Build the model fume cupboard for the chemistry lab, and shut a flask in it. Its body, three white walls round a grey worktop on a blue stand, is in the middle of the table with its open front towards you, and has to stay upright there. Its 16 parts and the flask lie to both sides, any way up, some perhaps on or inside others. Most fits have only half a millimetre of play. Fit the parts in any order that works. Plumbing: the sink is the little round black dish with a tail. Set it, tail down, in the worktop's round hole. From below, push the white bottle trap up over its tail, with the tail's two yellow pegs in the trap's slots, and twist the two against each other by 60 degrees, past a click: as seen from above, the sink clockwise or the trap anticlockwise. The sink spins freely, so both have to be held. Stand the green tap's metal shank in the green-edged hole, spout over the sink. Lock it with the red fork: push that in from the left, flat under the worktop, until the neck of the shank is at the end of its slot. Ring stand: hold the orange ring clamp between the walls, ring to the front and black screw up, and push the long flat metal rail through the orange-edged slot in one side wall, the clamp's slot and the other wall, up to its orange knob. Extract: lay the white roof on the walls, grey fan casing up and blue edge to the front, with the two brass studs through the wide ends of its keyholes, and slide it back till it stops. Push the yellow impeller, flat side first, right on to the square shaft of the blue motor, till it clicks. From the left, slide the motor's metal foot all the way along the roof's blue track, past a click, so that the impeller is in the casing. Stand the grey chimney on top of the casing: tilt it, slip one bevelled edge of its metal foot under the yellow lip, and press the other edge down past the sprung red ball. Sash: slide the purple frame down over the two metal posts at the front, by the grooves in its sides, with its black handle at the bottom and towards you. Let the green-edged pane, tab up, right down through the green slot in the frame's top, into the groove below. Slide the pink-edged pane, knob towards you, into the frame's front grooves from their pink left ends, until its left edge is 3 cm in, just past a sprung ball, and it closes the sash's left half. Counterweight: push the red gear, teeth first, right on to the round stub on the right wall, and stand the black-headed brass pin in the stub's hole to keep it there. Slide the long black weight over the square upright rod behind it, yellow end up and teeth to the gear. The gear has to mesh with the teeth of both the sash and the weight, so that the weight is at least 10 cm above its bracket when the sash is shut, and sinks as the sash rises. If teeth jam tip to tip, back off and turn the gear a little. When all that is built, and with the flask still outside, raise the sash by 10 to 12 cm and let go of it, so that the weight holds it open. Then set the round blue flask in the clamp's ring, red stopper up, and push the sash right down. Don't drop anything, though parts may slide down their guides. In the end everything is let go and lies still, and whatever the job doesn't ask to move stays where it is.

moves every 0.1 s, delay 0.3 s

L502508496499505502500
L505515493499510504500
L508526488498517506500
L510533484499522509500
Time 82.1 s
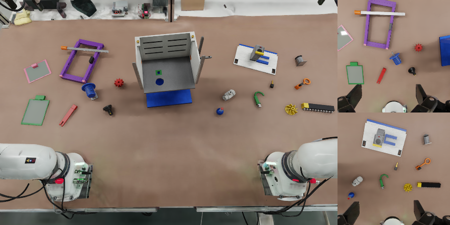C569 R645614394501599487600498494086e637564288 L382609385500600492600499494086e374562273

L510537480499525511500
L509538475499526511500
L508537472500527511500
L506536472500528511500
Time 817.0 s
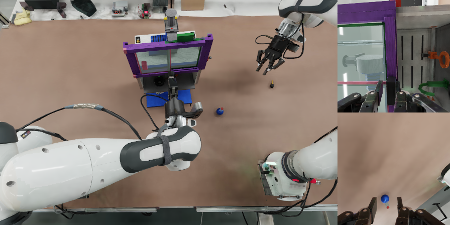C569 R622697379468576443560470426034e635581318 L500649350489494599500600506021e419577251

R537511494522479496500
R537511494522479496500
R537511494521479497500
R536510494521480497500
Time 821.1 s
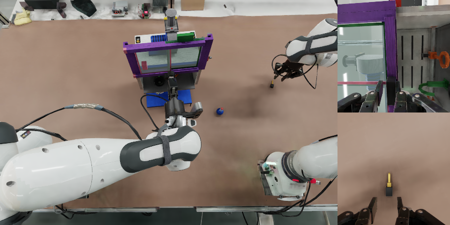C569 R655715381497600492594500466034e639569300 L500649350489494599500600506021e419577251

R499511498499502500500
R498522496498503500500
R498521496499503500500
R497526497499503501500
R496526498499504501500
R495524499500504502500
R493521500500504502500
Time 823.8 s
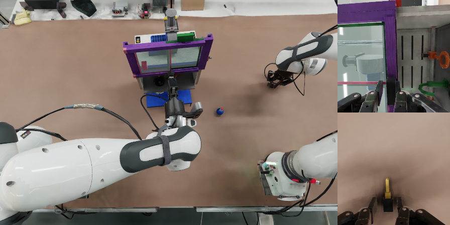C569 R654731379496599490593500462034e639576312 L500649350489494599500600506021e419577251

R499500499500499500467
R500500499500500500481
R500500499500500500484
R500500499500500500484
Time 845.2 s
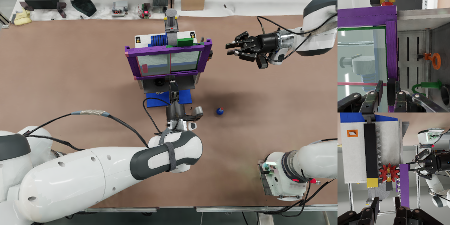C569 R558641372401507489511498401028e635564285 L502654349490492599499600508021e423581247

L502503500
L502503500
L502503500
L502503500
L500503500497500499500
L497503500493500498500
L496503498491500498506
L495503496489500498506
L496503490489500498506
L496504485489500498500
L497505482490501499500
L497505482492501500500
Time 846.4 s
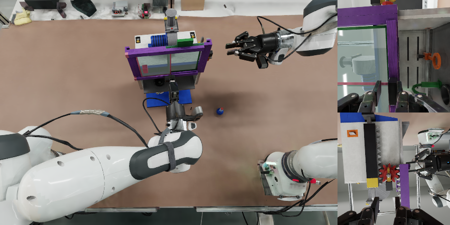C569 R558641372401507489511498401028e635564285 L501653348490493599499600507027e423581247

L498505481493501500500
L498505481493500500500
L498505482494500500500
L498505482494500500500
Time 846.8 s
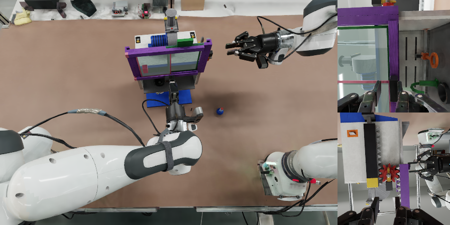C569 R558641372401507489511498401028e635564285 L501653346490496599500600504028e421579248

L498506482493500500500
L497507486493500500500
L497507489493500500500
L497506492493500500500
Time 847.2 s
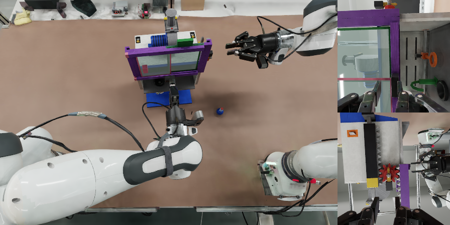C569 R558641372401507489511498401028e635564285 L502653343490495599501600505028e420579247

L496507493493499500500
L496507494492499500500
L497506494493500500500
L499504496495501500500
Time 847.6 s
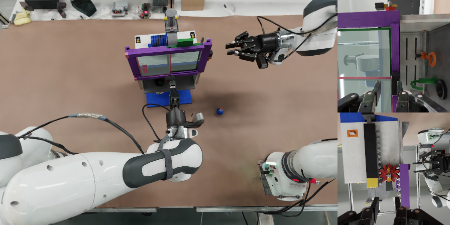C569 R558641372401507489511498401028e635564285 L502653341490495599501600505028e420579246

L499504498496501500500
L499504500
L500503501
L501502501
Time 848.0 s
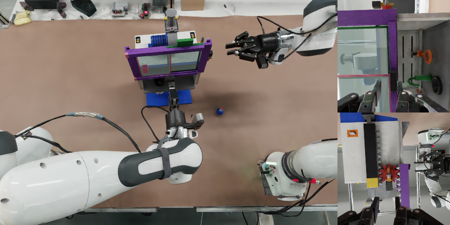C569 R558641372401507489511498401028e635564285 L501654340490501599501600499028e418577248

L502501501
L502500501
L502500501
L502500501
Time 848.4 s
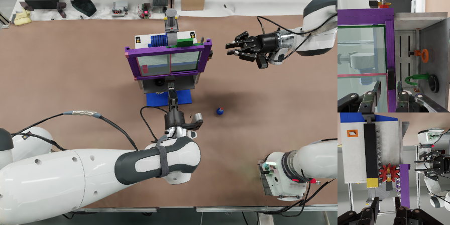C569 R558641372401507489511498401028e635564285 L501654340490503599500600497028e417576248

L502500501
L502500501
L502500501
L502500501
R504501500504497497500 L503499489
R508502501507494494500 L505499476
R514504501511489490507 L506499467
R520505501514485486507 L507496462
R524505503516483485511 L504494458503501496500
R526506504517483484505 L502494458502502491500
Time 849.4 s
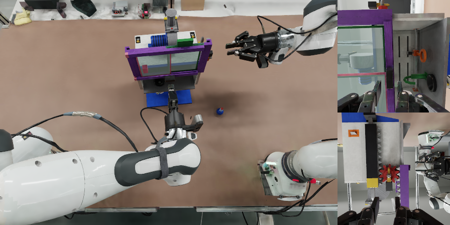C569 R558641371401510486514503401028e635564285 L501656336490504599501600496028e417576247

R525507504515483485508 L498494455502503486500
R524508504514484486500 L495494452501503482500
R521508503511486488500 L492494456500503482500
R523510504512485488505 L487493461498504479500
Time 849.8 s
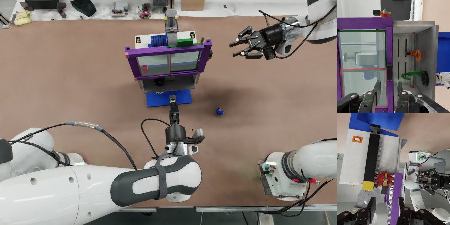C569 R564642371407528476530516406039e635564285 L502655323493503600506600497028e415576243

R525511503513484486500 L482491466497505477500
R527511503515482485508 L476489477494505474500
R527509504516481484500 L471487486492506473500
R526509504516481483508 L469486494491506472500
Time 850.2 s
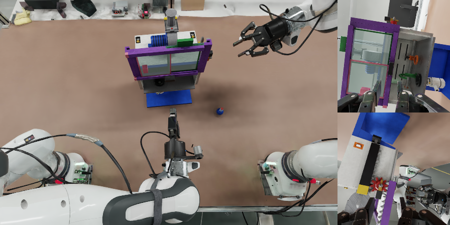C569 R569644372415542469543524413047e635564285 L503655310498502600524597498028e412575241

R525508504516481483505 L469484499491507472500
R525508505516482483509 L471483502492509472500
R526508505517482482505 L472483502493509472500
R527508505517482482508 L472484500492510472506
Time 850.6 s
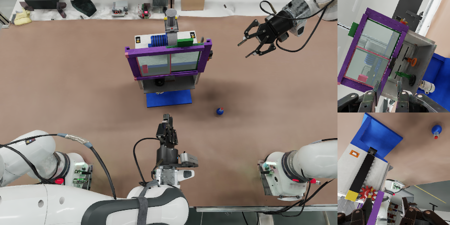C569 R575646372428559464561530426055e635564285 L496653307503507600548587492028e404570247

R528506504518483482500 L472484499492510472506
R529504503518483482508 L472483498491509472511
R530502502518483482505 L471482497490509472505
R530501501519483482509 L470480496489509472510
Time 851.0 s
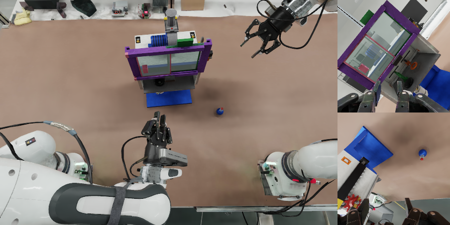C569 R581649373444575464577530443063e634564285 L489649308510511599569571485033e394565260

R530501501519483483500 L469479496488509472505
R531502500519483483508 L468479497487508471515
R532503498518484482500 L467478498487508471510
R532504497518484482508 L463475500486507471514e429534591
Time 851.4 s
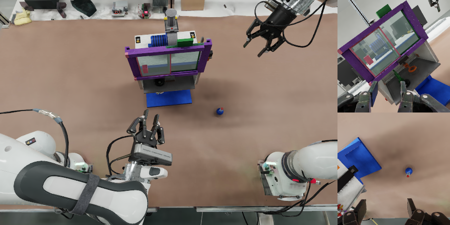C569 R586650375460586469588526460070e633563281 L483646307517515597582553477041e384563273

R532504497519484482505 L459473501486507471505e425547595
R531503497518485484508 L455472501485507473508
R530502496516486485500 L453472500484508475500
R527500496513488487500 L458474500486508478500e432581587
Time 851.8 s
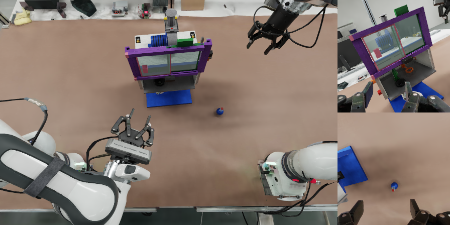C569 R592652376478595480596518479078e632562275 L474642306524522595591530470056e370567292

R525499497511490488500 L478491504488508480500e454568569
R523499498511491489500 L499510507490508483500
R519498498508494492500 L519523505494507488500
R516498497506496494500 L530529502498506492500
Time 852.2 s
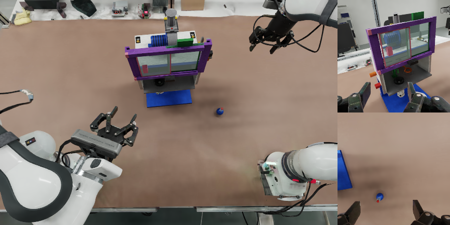C569 R598653376493599493600507495084e632561267 L462636306534531589593505463062e354580314

R514496497504498495500 L537528499501505493500
R513496499503498496500 L531516497504504494500
R512496499502499496500 L534514497505503494500
R511496499502499496500 L539513498506503495500
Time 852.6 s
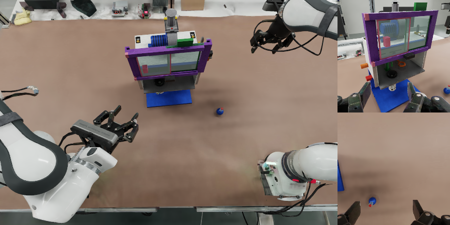C569 R600654376497600498600503499084e632561264 L467646309540537584591496458062e352588322

R510496499502499497500 L546516499505503495500
R507496499 L539510500505502495500
R504498499 L540510500506502495500
R502499499 L543511499506503495500
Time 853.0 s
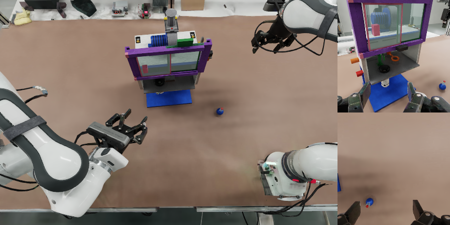C569 R602653376499600499600501501084e633561263 L474654309542537583590496456062e360583319

L547517498506504495500
L539511498505503495500
R499501502 L540511498506504495500
R499501502 L542512497506504494500e544472438
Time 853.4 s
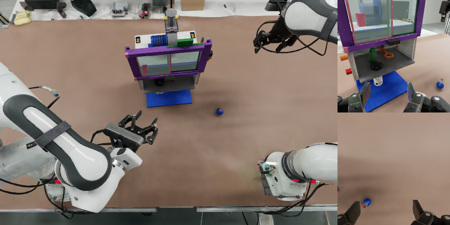C569 R603652375500600500600500501084e633561261 L483662310543537583589496455062e370576312

R499501501 L546518498505505495500e548472425
L538512498506504495500
L540510499507505495500
L542511497507505495500
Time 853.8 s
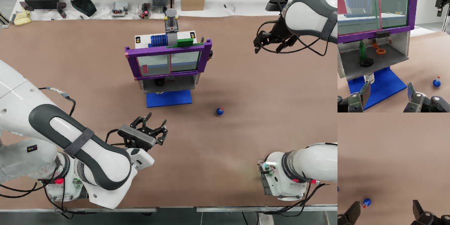C569 R603653375500600500600500501084e633561261 L490669310543537582589496455062e380571304

L544517497506505495500
L537510497506504495500e543509489
L540515494505505495500e545523525
L540527494502505497500
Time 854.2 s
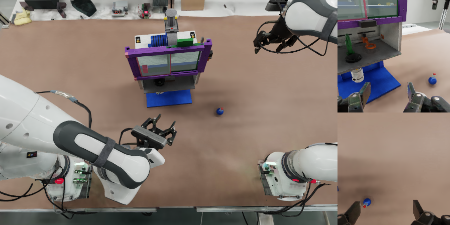C569 R603653375500600500600500501084e633561261 L499676312545536582588497453062e391567289

L539542493498505499500
L529546493495504501500
L530551493495503502500
L533551493496503502500
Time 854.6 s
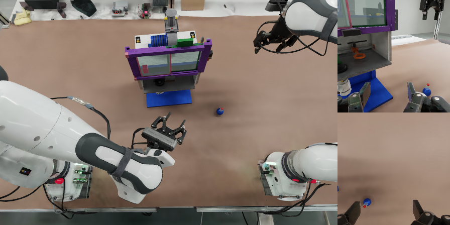C569 R603653375500600500600500501084e633561261 L512675313549525583586497450062e403571287

L538549491497504502500e544553543
L531542488498504502500e536545535
L532543488498504502500
L534545488498505502500
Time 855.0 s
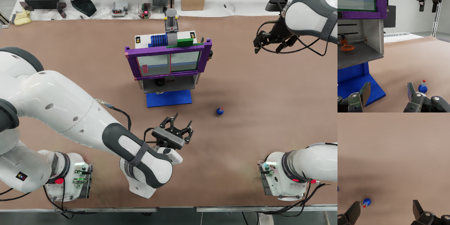C569 R603653375500600500600500501084e633561261 L520685315550527582586495449062e413580298

L538547489499505502500
L530540488499504502500
L531542488499504502500
L533544488499505502500
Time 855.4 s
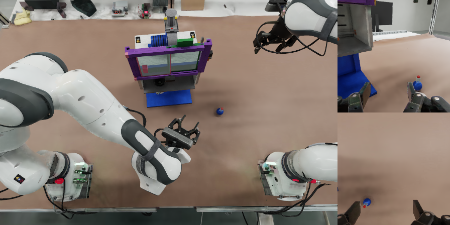C569 R603653375500600500600500501084e633561262 L529693316552527581585495447062e422590303

L537547489500505502500
L529542488499505502500
L530545491499506503500
L532546495499507503500
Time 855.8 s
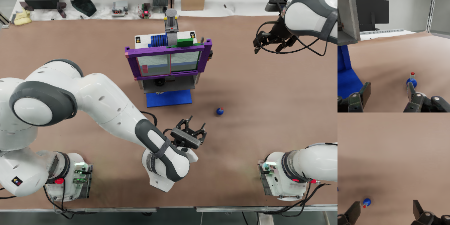C569 R603653375500600500600500501084e633561262 L537700318553527581584496446062e428598305

L536547499500508503500
L529542497499506503500
L527542498499506503500e514541511
L524540496500507503500e512538510
